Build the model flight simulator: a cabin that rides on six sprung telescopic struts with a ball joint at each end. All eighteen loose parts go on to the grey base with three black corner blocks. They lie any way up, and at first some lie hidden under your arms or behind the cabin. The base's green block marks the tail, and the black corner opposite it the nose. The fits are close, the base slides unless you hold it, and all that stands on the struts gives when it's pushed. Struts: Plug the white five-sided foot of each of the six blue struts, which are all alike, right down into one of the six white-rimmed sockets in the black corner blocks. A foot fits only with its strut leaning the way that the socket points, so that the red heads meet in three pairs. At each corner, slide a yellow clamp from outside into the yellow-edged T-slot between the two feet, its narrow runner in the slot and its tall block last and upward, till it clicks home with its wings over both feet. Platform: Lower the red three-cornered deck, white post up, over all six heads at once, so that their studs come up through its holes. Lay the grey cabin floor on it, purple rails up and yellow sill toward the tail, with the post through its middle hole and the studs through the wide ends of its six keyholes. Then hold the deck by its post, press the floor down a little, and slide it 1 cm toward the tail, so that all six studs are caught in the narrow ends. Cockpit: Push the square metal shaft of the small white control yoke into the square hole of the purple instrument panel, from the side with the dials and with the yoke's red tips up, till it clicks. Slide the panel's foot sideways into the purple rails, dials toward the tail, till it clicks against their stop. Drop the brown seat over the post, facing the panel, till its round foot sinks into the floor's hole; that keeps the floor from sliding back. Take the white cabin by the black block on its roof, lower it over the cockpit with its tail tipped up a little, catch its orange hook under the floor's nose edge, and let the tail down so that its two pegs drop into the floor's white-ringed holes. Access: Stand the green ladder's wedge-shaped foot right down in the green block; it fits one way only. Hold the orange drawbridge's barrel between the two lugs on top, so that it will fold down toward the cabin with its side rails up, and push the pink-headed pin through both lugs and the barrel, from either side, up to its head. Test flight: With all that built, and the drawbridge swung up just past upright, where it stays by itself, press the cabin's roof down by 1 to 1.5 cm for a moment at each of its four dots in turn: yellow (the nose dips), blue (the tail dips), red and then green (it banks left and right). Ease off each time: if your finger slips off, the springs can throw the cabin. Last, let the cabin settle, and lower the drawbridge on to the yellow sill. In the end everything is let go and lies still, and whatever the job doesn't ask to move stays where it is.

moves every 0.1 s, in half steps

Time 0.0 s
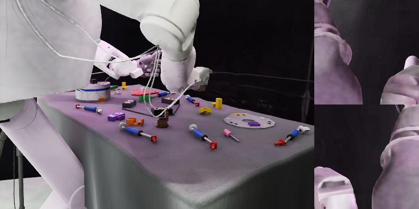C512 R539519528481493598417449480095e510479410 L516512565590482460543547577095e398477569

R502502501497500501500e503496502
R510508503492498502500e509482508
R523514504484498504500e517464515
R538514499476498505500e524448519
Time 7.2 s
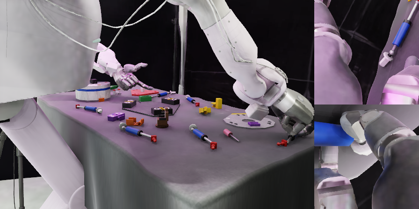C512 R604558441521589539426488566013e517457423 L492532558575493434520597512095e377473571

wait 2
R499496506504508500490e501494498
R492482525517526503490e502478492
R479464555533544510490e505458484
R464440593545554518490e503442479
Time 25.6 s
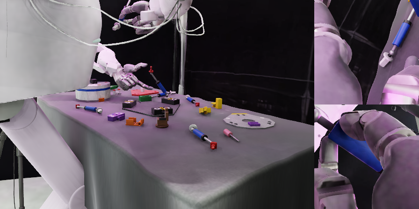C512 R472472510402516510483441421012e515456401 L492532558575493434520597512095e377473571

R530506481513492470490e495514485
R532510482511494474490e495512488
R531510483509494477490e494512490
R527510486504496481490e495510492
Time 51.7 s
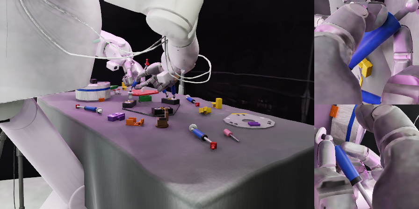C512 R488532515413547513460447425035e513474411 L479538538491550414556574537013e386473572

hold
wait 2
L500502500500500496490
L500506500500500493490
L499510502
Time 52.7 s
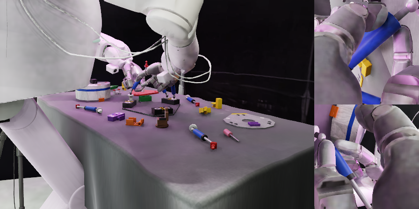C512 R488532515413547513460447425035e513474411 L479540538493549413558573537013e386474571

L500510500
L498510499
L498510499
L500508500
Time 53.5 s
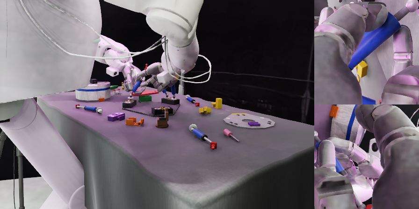C512 R488532515413547513460447425035e513474411 L479543538493549413558573537013e387475571

L498508499
L498510499
L500510500
L500508500
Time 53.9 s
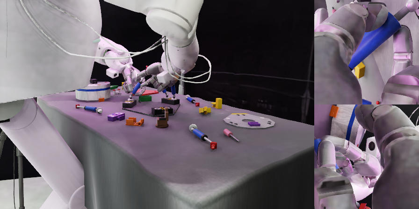C512 R488532515413547513460447425035e513474411 L479545538493549413558573537013e387476570

L500508500
L500506500
hold
hold
hold
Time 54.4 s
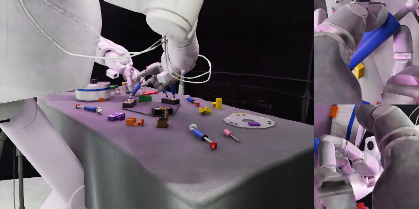C512 R488532515413547513460447425035e513474411 L479545538493549413558573537013e387476570

L500502500503500499514
L500502500502500501509
L499500502500500500516
L500498500498500499513
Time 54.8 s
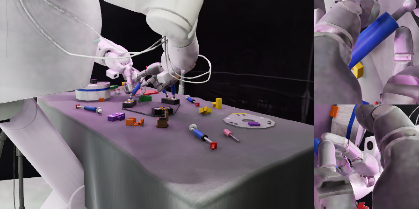C512 R488532515413547513460447425035e513474411 L479546539493550414558572537026e387476570

L499498502500500500506
L501496503
hold
hold
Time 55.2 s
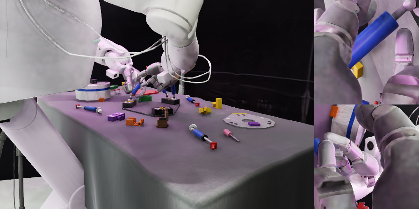C512 R488532515413547513460447425035e513474411 L479546539493550414558572537029e387476570

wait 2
L499496513497496505500e499496502
L492484544493486517500e494486506
L485468572489476526500e488476509
L481454584486474527500e484472511
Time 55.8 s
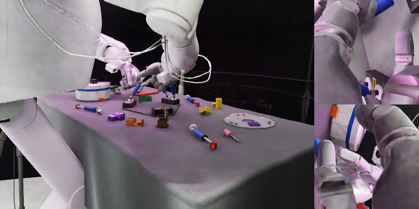C512 R488532515413547513460447425035e513474411 L477540550498543410542583538029e386473572

L481452572485480521500e488474509
L485466545490488513500e491482507
L494488518497494505500e496492502
L498498503
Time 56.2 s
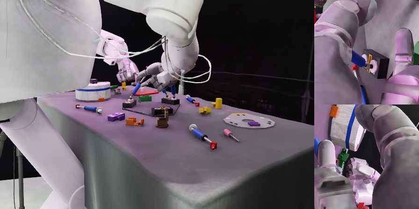C512 R488532515413547513460447425035e513474411 L474535558502537407531588536029e384469573

hold
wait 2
L503500499e500500500
L508496495497494498500e498500499
L515490490490488497500e494500499
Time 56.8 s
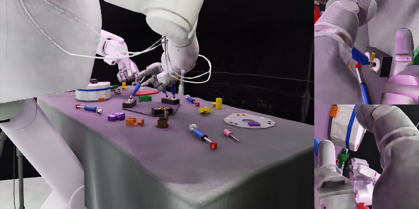C512 R488532515413547513460447425035e513474411 L476534557505535407531588535029e384469573

L519486488486482496500e491502499
L523482485482476494500e488502500
L526480487480472495500e487502499
L528478488476468497500e485502498
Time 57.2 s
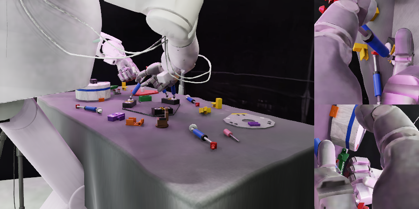C512 R488532515413547513460447425035e513474411 L481529554525520405528592527029e381469573

L527478490471464502500e482500499
L524480495469460505500e479500499
L521486501467456508500e478500498
L514492504467456513500e478500498
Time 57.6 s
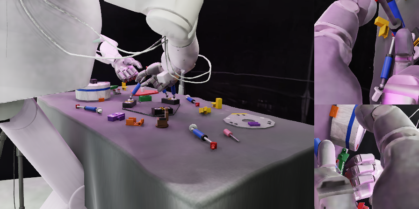C512 R488532515413547513460447425035e513474411 L487525553551502414519597513029e377470573

L507500504465456519500e476500497
L499508506463456523500e476498497
L491518504461458526500e476498497
L482526499460460532500e476498497
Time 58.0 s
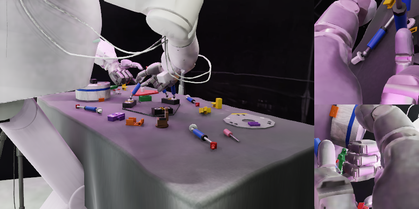C512 R488532515413547513460447425035e513474411 L486527554580492441498599484029e371469572

L471532490460464537500e476496497
L464536483460468539500e476496497
L457538475462472540500e479496497
L452536467462476540500e479494497
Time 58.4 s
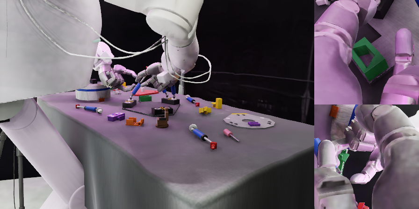C512 R488532515413547513460447425035e513474411 L478535550593504463477585452029e367468571

L448534462465480540500e480494498
L447528457468484539500e481494496
L448522455470488536500e483496497
L454516456473490530500e486496496
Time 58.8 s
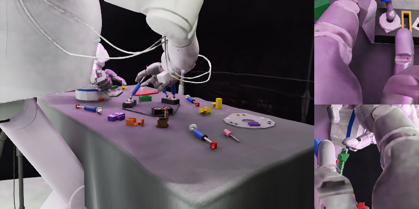C512 R488532515413547513460447425035e513474411 L467541540593523471463561430029e363467571

L458512461476494525500e489496498
L465508468481496521500e492496498
L475504476486498515500e494498499
L486502485492498509500e496500500
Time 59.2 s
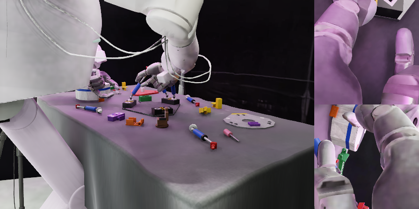C512 R488532515413547513460447425035e513474411 L460542534590531469457546422029e361466570

L496500495e498500499
hold
hold
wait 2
L478514475487500511500e502500501
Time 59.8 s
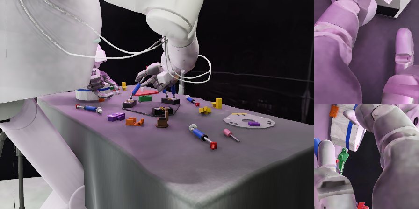C512 R488532515413547513460447425035e513474411 L460542533590533470457544421029e361467570

L430540422455496536500e508502502
L399544392435492555500e512504503
L421524418450494545500e509504501
L470508468483498518500e504502500
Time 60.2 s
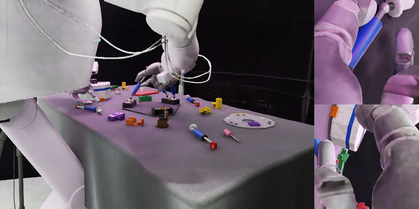C512 R488532515413547513460447425035e513474411 L443550515578547458454497411029e363467571

L497502494
L503498499
hold
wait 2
L501506498498500499507
